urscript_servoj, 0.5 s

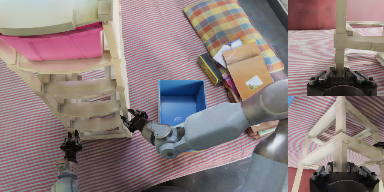R joints -123 -63 82 128 -54 -10 -45, 460 60 279, 65 44 -62, -56 83 0, 34. L joints 85 -72 -41 -114 -19 20 8, 485 307 129, 93 -9 -34, -9 -100 0, 19. Camera 106 45 1241, 40 -7 -91, -19 -98 0
servoj([-2.1457, -1.1030, 1.4306, 2.2344, -0.9503, -0.1697, -0.7834]) # right
rq_move(171) # right
servoj([1.4749, -1.2652, -0.7223, -1.9923, -0.3254, 0.3524, 0.1364]) # left
rq_move(209) # left

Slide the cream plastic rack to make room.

servoj([-2.1303, -1.0494, 1.3923, 2.1470, -1.0236, -0.0571, -0.5646]) # right
rq_move(176) # right
servoj([1.4728, -1.2866, -0.6647, -2.0206, -0.3358, 0.3671, -0.0227]) # left
rq_move(215) # left
